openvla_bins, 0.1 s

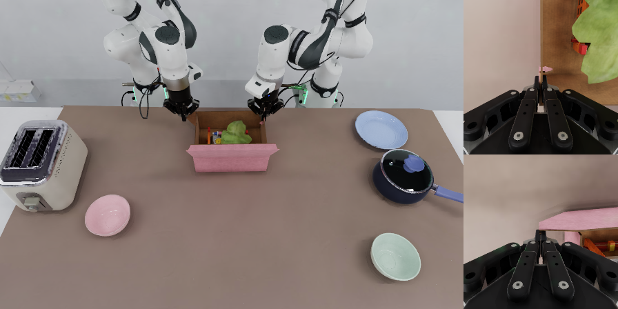R -178 -138 1096, 0 58 82, 100 5 -3, 3. L 119 -138 1095, -1 58 81, -100 1 -2, 6. Camera 900, 2 -58 -81

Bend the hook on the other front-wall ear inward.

129 128 128 128 120 117 0 128 128 128 128 128 128 0
